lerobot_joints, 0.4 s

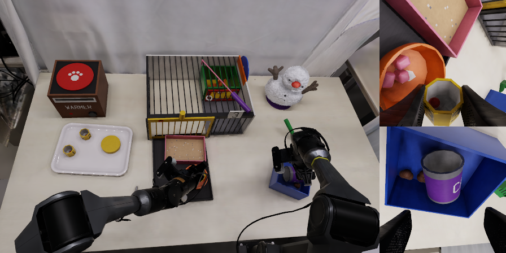R joints -14 94 -54 -31 52 -82, 271 -466 125, 1 -44 -90, 100 -5 4, 74. L joints -66 114 -60 -71 -15 -29, 256 -114 79, 50 -50 -70, 43 -56 71, 33. Camera 3 3 867, 48 -11 -87, -3 -99 10
{"right_j1.pos": -14.0, "right_j2.pos": 94.3, "right_j3.pos": -54.2, "right_j4.pos": -31.3, "right_j5.pos": 51.9, "right_j6.pos": -82.5, "right_grip.pos": 74, "left_j1.pos": -66.2, "left_j2.pos": 113.7, "left_j3.pos": -60.1, "left_j4.pos": -71.2, "left_j5.pos": -14.6, "left_j6.pos": -28.9, "left_grip.pos": 34}

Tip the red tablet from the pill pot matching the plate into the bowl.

{"right_j1.pos": -14.0, "right_j2.pos": 94.3, "right_j3.pos": -54.2, "right_j4.pos": -31.3, "right_j5.pos": 51.9, "right_j6.pos": -82.5, "right_grip.pos": 74, "left_j1.pos": -65.4, "left_j2.pos": 115.7, "left_j3.pos": -63.8, "left_j4.pos": -70.3, "left_j5.pos": -8.3, "left_j6.pos": -32.3, "left_grip.pos": 28}
